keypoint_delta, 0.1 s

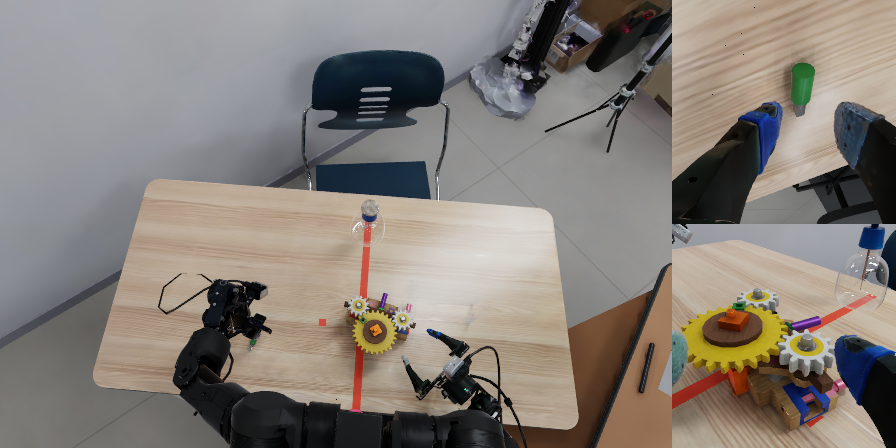R 196 1116 238, -69 0 73, 73 0 69, 79. L -200 1206 284, 16 97 -20, 88 -23 -42, 30. Camera 1249, 1 90 44, 100 -1 0

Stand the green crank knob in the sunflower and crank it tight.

R500500500497500497504500503 L498512499502497500512498498
